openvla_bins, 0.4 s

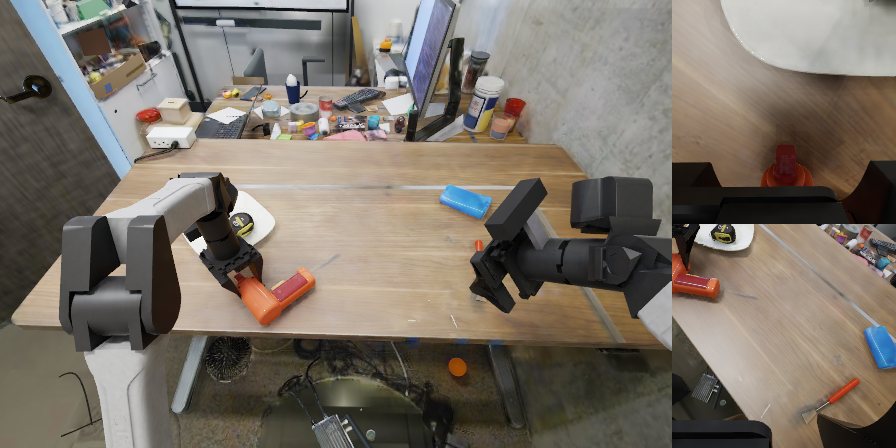R 253 83 521, -42 2 91, 69 -64 34, 74. L -187 140 682, 9 74 67, 73 -51 46, 44. Camera 623, 0 -69 -72

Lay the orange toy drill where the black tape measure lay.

128 128 128 128 128 128 255 128 128 128 128 129 127 254
